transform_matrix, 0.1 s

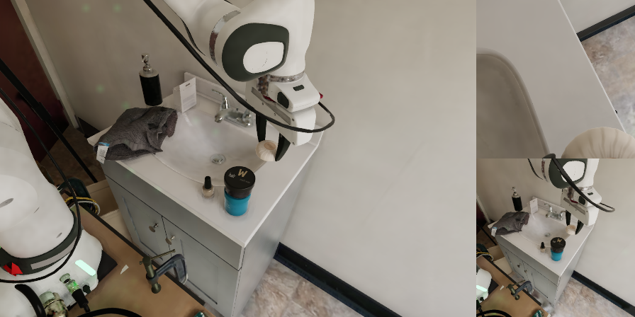R 426 -252 140, 6 -4 -100, -46 -89 1, 64. Camera -31 -419 548, 63 35 -69, 54 -84 7
matrix: 0.887 -0.457 0.063 0.426 -0.455 -0.890 -0.041 -0.252 0.075 0.007 -0.997 0.140; gripper: 0.064

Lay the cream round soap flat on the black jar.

matrix: 0.831 -0.553 0.062 0.369 -0.552 -0.833 -0.038 -0.241 0.073 -0.002 -0.997 0.158; gripper: 0.023
